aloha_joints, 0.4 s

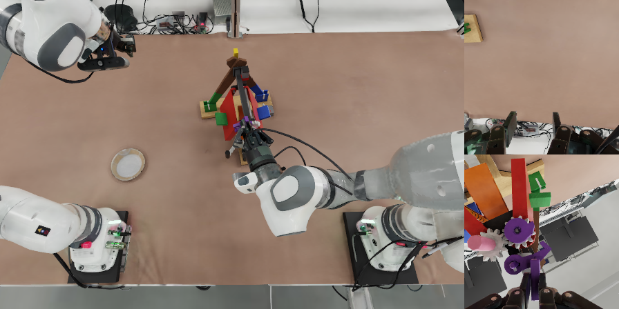R joints 81 0 0 -141 -102 114 -13, 288 -16 296, 94 27 -21, -17 90 40, 11. L joints -21 -20 -1 -138 19 140 139, 514 380 359, 43 6 -90, -16 99 -1, 44. Camera -53 19 934, 35 1 -94, 0 -100 -1
[-0.364, -0.353, -0.011, -2.401, 0.325, 2.438, 2.431, 0.52, 1.418, 0.005, -0.008, -2.456, -1.781, 1.991, -0.229, 0.13]

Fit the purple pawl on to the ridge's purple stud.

[-0.364, -0.353, -0.011, -2.401, 0.325, 2.438, 2.431, 0.52, 1.435, 0.071, 0.008, -2.377, -1.675, 1.928, -0.501, 0.00]
